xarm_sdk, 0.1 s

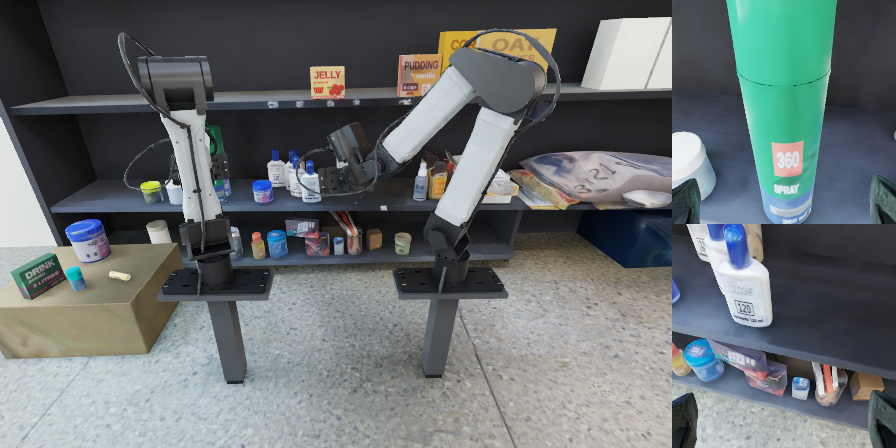R 280 -18 121, 87 22 -44, 26 -97 2, 85. L 363 349 142, 96 20 -22, 21 -98 0, 84. Camera -556 -1 439, 89 -1 -46, -1 -100 0
right.set_servo_cartesian([279.6, -18.1, 120.8, 177.9, -63.8, 16.7])
right.set_gripper_position(736)
left.set_servo_cartesian([363.2, 349.0, 142.5, 178.7, -77.4, 13.2])
left.set_gripper_position(728)

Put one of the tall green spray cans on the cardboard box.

right.set_gripper_position(735)
left.set_servo_cartesian([387.7, 354.9, 135.1, 178.1, -76.2, 13.4])
left.set_gripper_position(724)
